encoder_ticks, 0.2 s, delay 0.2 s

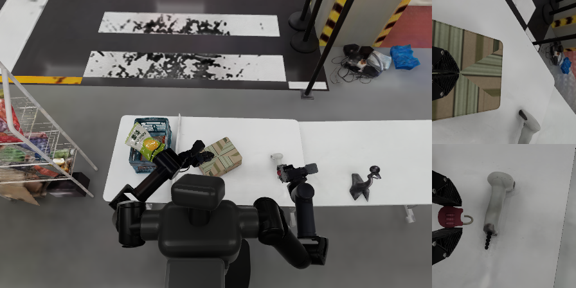R joints 21 -33 -22 -115 -128 16 -72, 363 -416 149, 40 5 -92, -89 -23 -40, 30. L joints -26 27 -44 -106 24 52 -15, 474 -35 150, 41 -64 -65, -84 -54 0, 0. Camera -191 -44 1513, 48 -1 -88, -2 -100 0
2290,1670,1800,741,587,2227,1232,30,1752,2353,1550,838,2317,2638,1872,0

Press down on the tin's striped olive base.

2295,1594,1791,787,570,2206,1212,18,1751,2353,1550,837,2317,2638,1872,0
